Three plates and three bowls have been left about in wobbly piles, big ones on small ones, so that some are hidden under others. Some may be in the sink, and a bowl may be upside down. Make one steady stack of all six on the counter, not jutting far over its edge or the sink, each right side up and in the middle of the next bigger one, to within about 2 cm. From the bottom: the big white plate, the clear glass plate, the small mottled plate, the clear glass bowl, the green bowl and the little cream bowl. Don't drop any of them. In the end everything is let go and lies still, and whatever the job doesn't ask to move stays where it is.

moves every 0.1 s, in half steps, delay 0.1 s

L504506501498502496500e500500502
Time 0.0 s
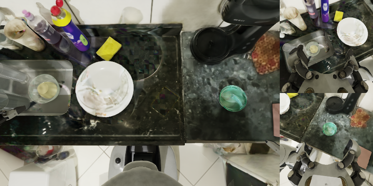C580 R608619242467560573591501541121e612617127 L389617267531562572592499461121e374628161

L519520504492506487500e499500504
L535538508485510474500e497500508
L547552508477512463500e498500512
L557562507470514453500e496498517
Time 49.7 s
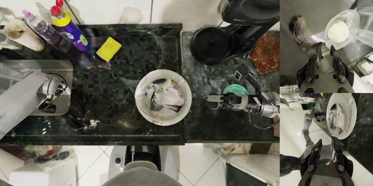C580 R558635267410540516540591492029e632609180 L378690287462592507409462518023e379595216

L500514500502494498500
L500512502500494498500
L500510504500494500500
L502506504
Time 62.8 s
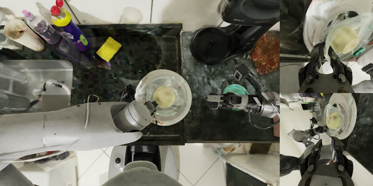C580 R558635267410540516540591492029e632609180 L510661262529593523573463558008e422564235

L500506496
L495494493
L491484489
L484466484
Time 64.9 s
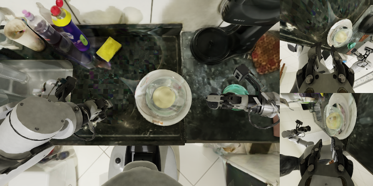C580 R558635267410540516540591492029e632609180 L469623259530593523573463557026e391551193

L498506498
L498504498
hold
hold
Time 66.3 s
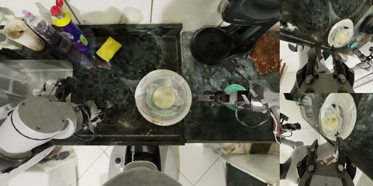C580 R552637268419557511558581509056e631609188 L468624259529593522574463557026e391551193

R468496502512486482514
R468498504514486480514
R470498502512486482508
R470498502512484480515
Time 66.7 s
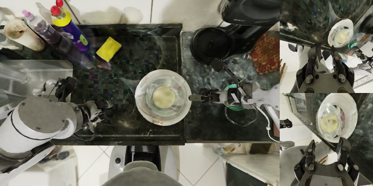C580 R546637269427568509568570522075e629609196 L468624259529593522574463557026e391551193

R470498502513484478514
R470496502512486482508
R472502502512486482510
R470508502512486480509
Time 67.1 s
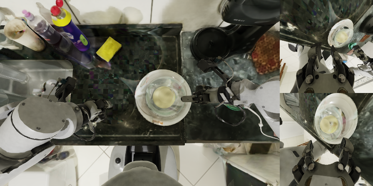C580 R541637271438578509575556536091e626607204 L468624259529593522574463557026e391551193

R470506500512484480506
R472508502512484482505e482474533
R472512502512486482505e482472531
R474514503512488480500
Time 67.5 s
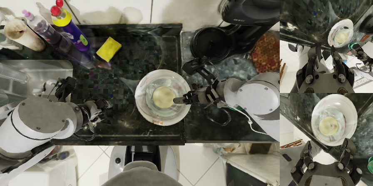C580 R536639271448585510577542547101e623604211 L468624259529593522574463557026e391551193

R480508501506492487500
R482508498507490489500
R482512502508490485500
R478512499508490485500e481472523
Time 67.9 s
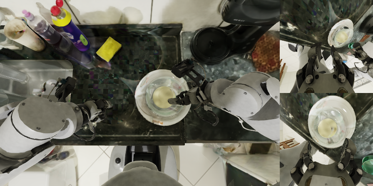C580 R532641272456589513578530554102e620601216 L468624259529593522574463557026e391551193

R480510499508490487500e482468518
R488506501505492491500
R488506501505494491508
R488506503507494491508
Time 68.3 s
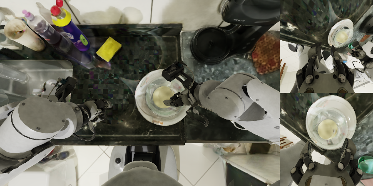C580 R529643272463592515577522560104e617597219 L468624259529593522574463557026e391551193

R486506500505492491505
R488508500505494491500e485472510
R490506499505494491500e487470508
R492504501505494491500
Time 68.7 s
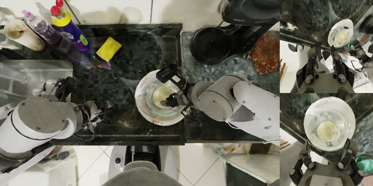C580 R527645273467593517576516563110e614594221 L468624259529593522574463557026e391551193

R490504501503494494500
R492504499503496494500
R496502500
R494504501501498496500e492478501
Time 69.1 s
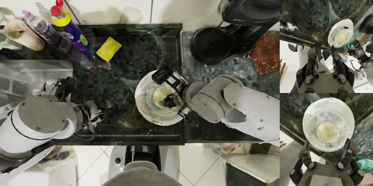C580 R526645273471594519574510566110e612591223 L468624259529593522574463557026e391551193

R494504501501496496500e490474501
R494502503503496494500
R494502503503496494500
R492504501503496496500
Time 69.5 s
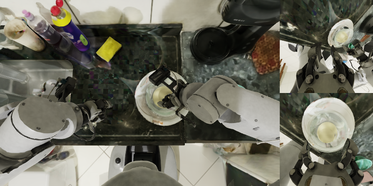C580 R524646273474595519573506568110e610588224 L468624259529593522574463557026e391551193

R492504501503496496500
R492506501505496493500
R492504501503496494500e486476504
R494502499e490476499
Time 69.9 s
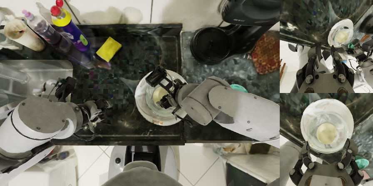C580 R523647273477595521572502570110e608586225 L468624259529593522574463557026e391551193

R498500502
hold
hold
hold
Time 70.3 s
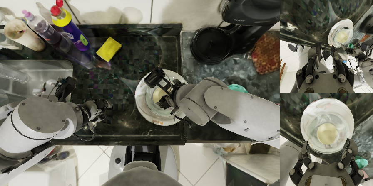C580 R523647273478595521571501570110e607584226 L468624259529593522574463557026e391551193

hold
R500512500
R500524500
R502528498
R501528496
R502530498
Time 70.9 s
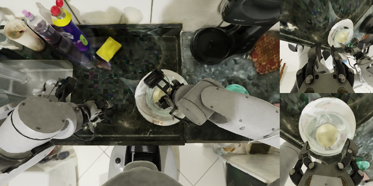C580 R522651274478595521571501571110e607585226 L468624259529593522574463557026e391551193

R502532498
R502532498
R501524496
R501524496
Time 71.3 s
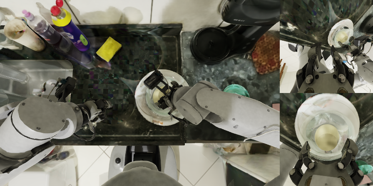C580 R522657274478595521571501571110e607587227 L468624259529593522574463557026e391551193

R502528498
R502528498
R502524498
R502520498
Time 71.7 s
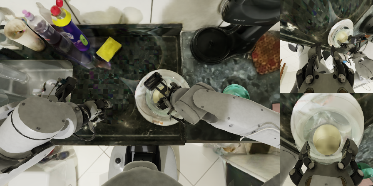C580 R522661274478595521571501571110e607589228 L468624259529593522574463557026e391551193

R502518498
R500514498
R500508498502500498460
R500506498502500498460
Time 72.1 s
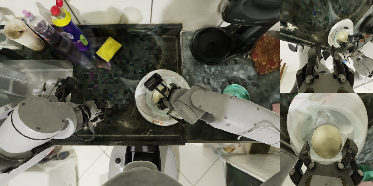C580 R523664274478595521571501570104e607590228 L468624259529593522574463557026e391551193

R500504498500498500460
R500502498500500500460
R502496498500500500460
R502488498500500500460
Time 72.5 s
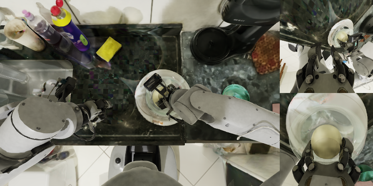C580 R523665274478595522571500571089e607590228 L468624259529593522574463557026e391551193

R500470498
R498454502
R499420504
R500394504
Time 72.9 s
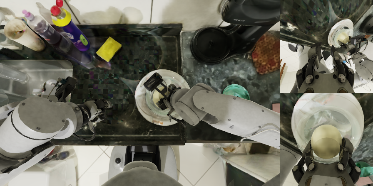C580 R523658272479596521571500571089e607588227 L468624259529593522574463557026e391551193

R497400508
R497422508
R499456504
R499480504e495474491
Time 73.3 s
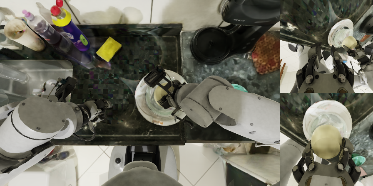C580 R523642273479595521571500571089e606581225 L468624259529593522574463557026e391551193

R500494502e497480492
R502494504
R500496502
hold
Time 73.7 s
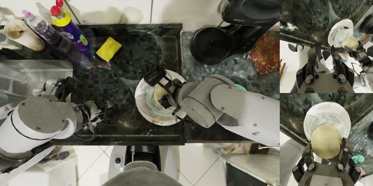C580 R523640273478595522571500571089e606579223 L468624259529593522574463557026e390552193

hold
R493488505501500512490 L507498505499500488500
R485478508501500524490 L513494508499500478500
R493484505500500518490 L507496507498500484500e495502489
R493486505501500520490 L507496507498500484500e502494486
R485480506501500526490 L508494513499500480500
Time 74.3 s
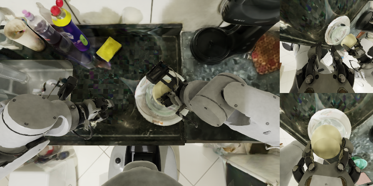C580 R520637275467592522570508571089e610582222 L471623259540589521569456557026e388554193

R489480505501502526490 L507494511499500478500
R489478505501500526490 L507494511497498476500e487512492
R487476506502500528490 L511494511497500474500e491506491
R489478507501500526490 L506494513499500478500
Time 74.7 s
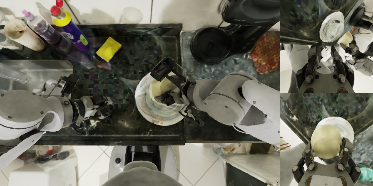C580 R517632276450583523567520571089e614586218 L473622261555581520561445557026e385557192

R489480505501500526490 L507494511499498476500
R487478506502500528490 L509494511497498474500
R489480505501500526490 L509496509497500476500e488516503
R489480505501502526490 L510496513497500476500e491516505
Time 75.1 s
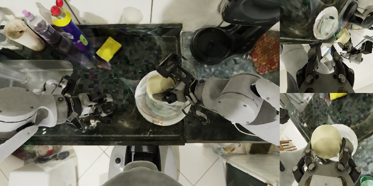C580 R514628277435572524562532572089e618591215 L476620263569570519550435557026e381562192

R487476506502500528490 L508496513497500476500
R487478506501500526490 L507496511497500478500
R489480507501502526490 L507496511497500478500
R487478508502500528490 L510494513499500474500
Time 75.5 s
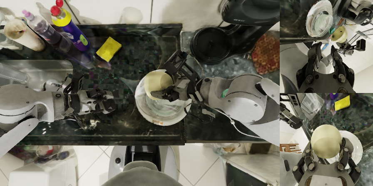C580 R511623279422557525554542573089e621595213 L478619265580558518539429558026e379566193

R489480505501500526490 L507496511499500476500
R489478507501500526490 L507498511497500478500
R489476507502500528490 L510496513497500476500
R489480507499500526490 L509494511497500476500
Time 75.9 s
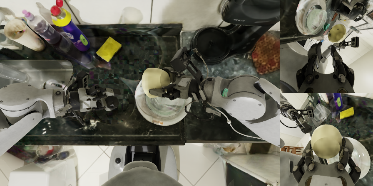C580 R508618280412540526545550574089e622599211 L480617268589543517526423558026e377571196

R489480507499500526490 L509494511497500476500
R489476509502500528490 L510494513497500474500
R491480509501502524490 L507496511497500476500
R491482509501502524490 L507498511497500478500
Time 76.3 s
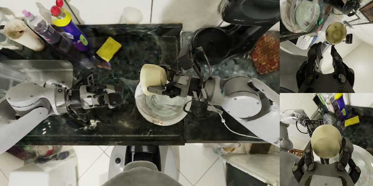C580 R505613281406522526534557575089e622602211 L482616270595526516512420559026e377574199

R489480505501500524490 L509496511497500478500
R489482505499500522490 L509498511496500480500
R490486503500500516490 L505500507498500486500
R492488503500500516490 L505498507499500488500
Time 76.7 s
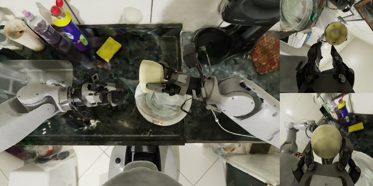C580 R503609283404508526525561575089e622604212 L484614271598513515501420560026e377576203

R493486505502498516490 L507496507498500486500
R493488505500498514490 L507498507498500486500
R493488505500500514490 L505498507499500488500
R492488503502500514490 L505498507499500488500
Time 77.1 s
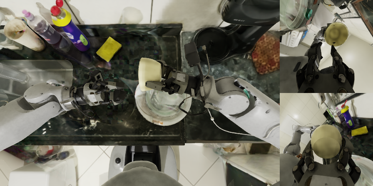C580 R501607283403497525518563576089e621606214 L485614272599503515493421561026e378578206

R494492503501500510490 L505498505499500492500
R494492503499500510490 L503500506499500492500
R496490502501500510490 L503496506501500492500
R496492502501500508490 L503500506499500494500
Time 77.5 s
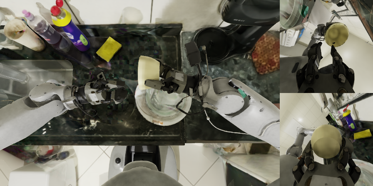C580 R500604284404488525512564576089e620608215 L486613273599495515487422561026e379579209

R496492502499500508490 L503496506499500492500
R494492501499500510490 L503498506499500492500
R494492503501500510490 L504500503499500494500
R494492503501500508490 L504498503499500494500
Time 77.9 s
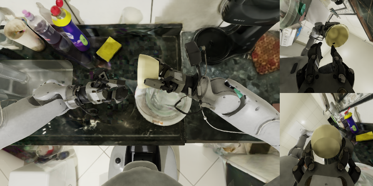C580 R499603284405482526509564576089e619609216 L487613274598491515483423562026e380581211

R496492502501500508490 L503496506499500492500
R496490500501498510490 L503498506499500492500
R496494502501500508490 L502500504
R496494502501500506490 L503498506499500492500
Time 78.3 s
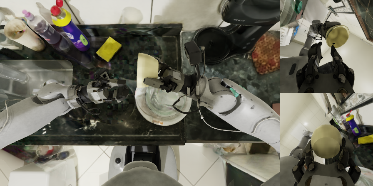C580 R498601285406477525505564577089e618610218 L487613274598486515480424562026e381582213

R496494500499500506490 L505494507500500488500
R498494502 L505498505499500490500
R500496500 L502500504
R500496498
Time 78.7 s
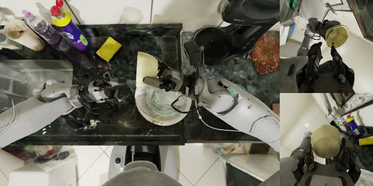C580 R498601285407474526503564576089e618610219 L488612275597480515475426563026e382583216

hold
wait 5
L518496502
L533492504
L534492502
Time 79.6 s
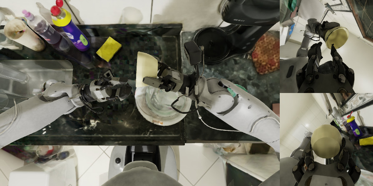C580 R498600285407474525503564576089e618610219 L490611276597479515474426562026e383583217

L528496500
L524498499
L520498499
L516498498
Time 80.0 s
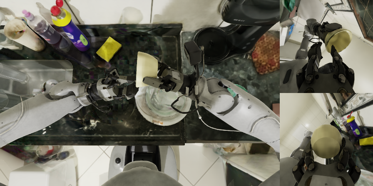C580 R498600285407474525503564576089e618610218 L495610276597479515474426562026e385582220

L512498499
L512498499
L512498499
L512498499
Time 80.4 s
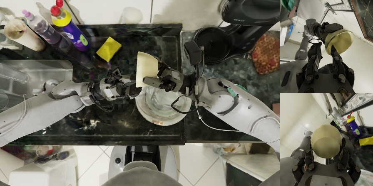C580 R498600285407474525503564576089e618610218 L498609277597479515475426562026e387582222

L508500499500502500473
L506500499500502500473
L502500500500500500485
L502502498500500500494
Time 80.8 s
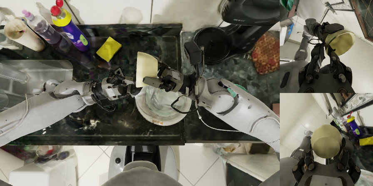C580 R498600285407474525503564576089e618610218 L499609277597479514475426562007e388582223

L500502498500500500494
L500502498500500500494
R500500500500500502533
R502500500500500502533
R510502501500500500527
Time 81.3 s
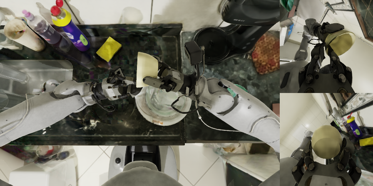C580 R498600285407473526502564577103e618610218 L499609277597479514475426562006e388582223

R518502500500498498508
R526500501
R531498502
R532498502
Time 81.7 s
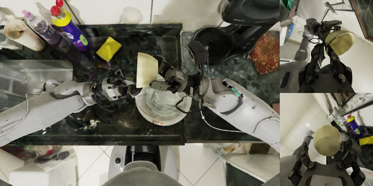C580 R501600284407474524502564576120e619610217 L499610277597479514475426563006e388582223

R526500501
R526500499 L500500500500500502494
R528502498 L498500500500502504494
R530502498500502500500
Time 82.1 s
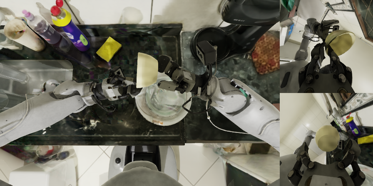C580 R507600284407473524502564576120e622610213 L499610276597480514476426563006e388581222

R532502498 L496500502502500504494
R532502496498502498500 L496502500503500506494
R532502498 L498502500501502506494
R530502498 L498502500501502506494
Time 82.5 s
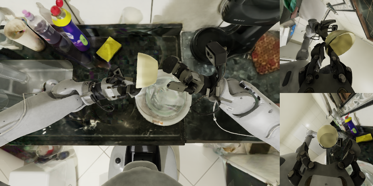C580 R513599284407474526503565576120e624610208 L499610276597482513478425562006e387581222

R520504499
R520508499494504497493 L498504500503500506494
R526512497489506495493 L496506500503502508494
R529512492489506495495 L494504499501502508494
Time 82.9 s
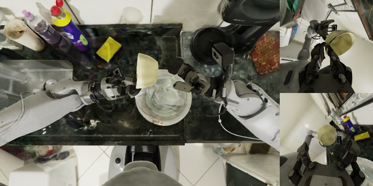C580 R517600283407476528505567574116e626609204 L498610276598485512480423561006e387580221

R529514492489506493500 L494504501501502508494
R527514493489508493500 L494504501503502510494
R527512493491508495500 L496504500503502510494
R527512493491506495492 L494504501503502510494
